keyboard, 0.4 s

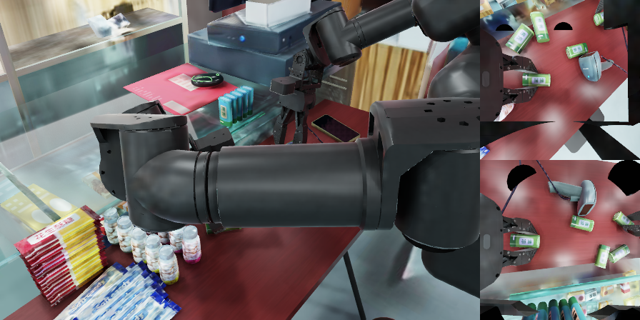R 130 672 1026, -15 97 -17, -74 0 67, 41. L -53 671 724, 33 94 8, 25 -1 -97, 39. Camera 694, 0 57 82, 100 0 0

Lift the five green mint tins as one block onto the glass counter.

R> d1 z14 L> w2 i1 z16
